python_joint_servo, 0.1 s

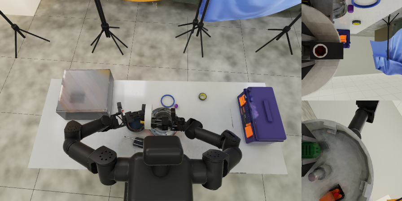R joints -35 -44 81 -96 -68 -10 36, 312 47 204, 3 100 -2, 87 -4 -50, 28. L joints -54 59 -101 -91 134 19 -47, 380 105 203, 31 -95 2, 0 2 100, 34. Camera -19 35 1404, 38 1 -92, 3 -100 0
right.servo_j([-0.603, -0.764, 1.405, -1.672, -1.184, -0.169, 0.628])
right.gripper.move(0.028)
left.servo_j([-0.950, 1.033, -1.755, -1.581, 2.332, 0.337, -0.813])
left.gripper.move(0.034)

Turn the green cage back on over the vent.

right.servo_j([-0.604, -0.747, 1.406, -1.667, -1.180, -0.162, 0.616])
right.gripper.move(0.000)
left.gripper.move(0.000)
